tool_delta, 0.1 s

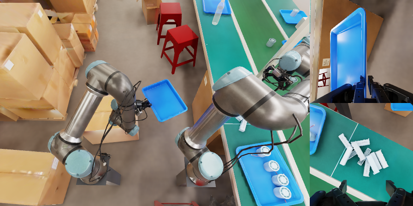R 689 756 569, 0 100 0, -45 0 89, 84. L -21 1084 614, 69 64 34, -57 77 -29, 13. Camera 1015, 2 86 50, 100 -2 0

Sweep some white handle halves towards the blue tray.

R504480505500500537494 L541418544501528523487
